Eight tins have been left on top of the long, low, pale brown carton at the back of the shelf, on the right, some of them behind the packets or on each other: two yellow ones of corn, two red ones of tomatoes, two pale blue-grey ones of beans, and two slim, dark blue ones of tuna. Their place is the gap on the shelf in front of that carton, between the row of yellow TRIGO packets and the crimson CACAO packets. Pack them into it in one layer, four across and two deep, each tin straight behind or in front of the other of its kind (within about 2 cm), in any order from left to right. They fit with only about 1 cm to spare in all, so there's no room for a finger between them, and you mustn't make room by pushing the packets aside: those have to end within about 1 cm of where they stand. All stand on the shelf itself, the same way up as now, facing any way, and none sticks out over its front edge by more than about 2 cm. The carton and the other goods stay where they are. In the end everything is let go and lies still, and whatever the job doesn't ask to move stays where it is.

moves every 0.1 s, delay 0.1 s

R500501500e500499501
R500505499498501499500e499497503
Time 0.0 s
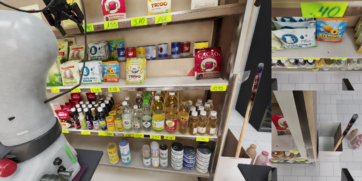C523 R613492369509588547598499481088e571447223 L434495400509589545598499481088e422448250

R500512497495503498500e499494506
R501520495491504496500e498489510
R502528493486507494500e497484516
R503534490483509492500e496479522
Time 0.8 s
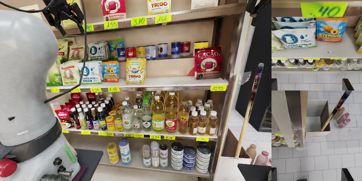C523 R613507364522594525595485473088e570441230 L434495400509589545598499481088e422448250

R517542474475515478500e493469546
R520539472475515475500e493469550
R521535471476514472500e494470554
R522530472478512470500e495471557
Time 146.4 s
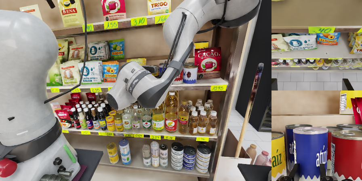C523 R533556415564504576577501436031e576478361 L433470395509589545598499481088e422448251

hold
hold
R501498500
R500498500
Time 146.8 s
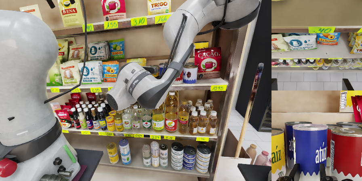C523 R533557415565504576576500435031e576479362 L433470395509589545598499481088e422448251

hold
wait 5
R497499497501499499500
R495499495502499498500
R493498491503499498500
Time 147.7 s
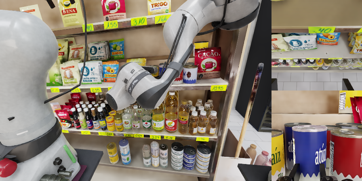C523 R533557415565504576576500435031e576479362 L433470395509589545598499481088e422448251

R491498488503498497500
R495492481503497498500e497505501
R500486475503497498500e503501501
R516473471501496500540
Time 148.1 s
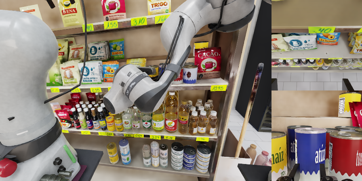C523 R531555411565500576576499435031e575480362 L433470395509589545598499481088e422448251

R531463468498494503540
R550454473496494505540
R565447478494495505540
R555459485496495503537e573450474
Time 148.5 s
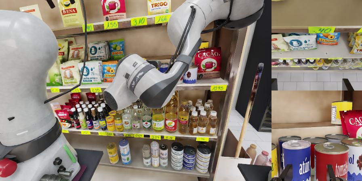C523 R536546403563504578578501437056e584477361 L433470395509589545598499481088e422448251

R557463494496495501527e572448464
R558467501497496500518
R553472510498497498509
R550475518500498497500
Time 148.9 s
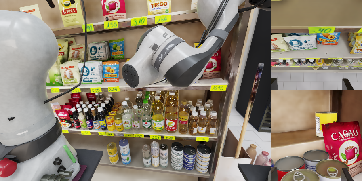C523 R553534403563509577577502437088e606466354 L433470395509589545598499481088e422448251

R544479523502498496500
R530486518502497496500
R526486518502496496500
R522485517502496496500
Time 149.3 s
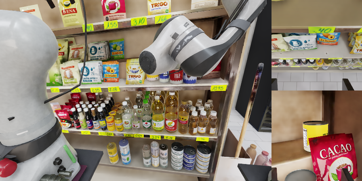C523 R567529410565508576576501435088e619460344 L433470395509589545598499481088e422448251

R522485517502496496500
R521486516501496496500
R515491511501496497500e504473473
R517485510500493497500e512469461
